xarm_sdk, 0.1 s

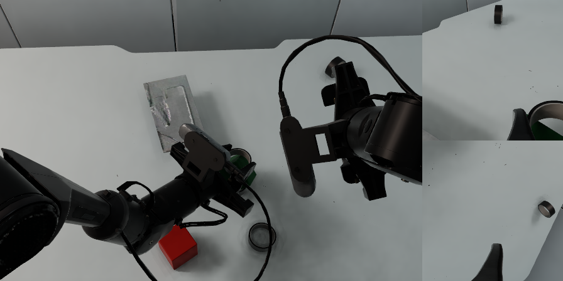R 316 -198 228, 61 -14 -78, 79 20 58, 74. L 360 -63 93, 62 -71 -34, -75 -66 1, 46. Camera 8 7 667, 57 -4 -82, -7 -100 0
right.set_servo_cartesian([315.7, -198.3, 227.9, 143.5, 13.8, 94.5])
right.set_gripper_position(627)
left.set_servo_cartesian([359.8, -63.3, 93.3, 178.1, -70.3, -46.8])
left.set_gripper_position(393)

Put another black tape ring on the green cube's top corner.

right.set_servo_cartesian([315.7, -198.4, 228.0, 143.6, 13.8, 94.4])
right.set_gripper_position(633)
left.set_servo_cartesian([359.7, -63.1, 90.7, 180.7, -69.9, -49.4])
left.set_gripper_position(609)
